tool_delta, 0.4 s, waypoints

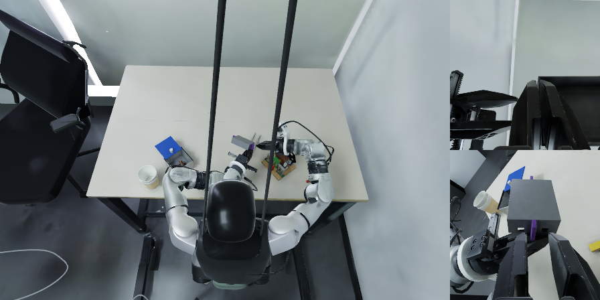R 145 823 511, -88 39 28, 48 60 64, 16. L 115 860 516, 53 9 84, -85 11 52, 2. Camera 1019, 1 86 51, 100 -2 0

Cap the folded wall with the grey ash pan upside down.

R501499520501501505498 L500500500501500500498
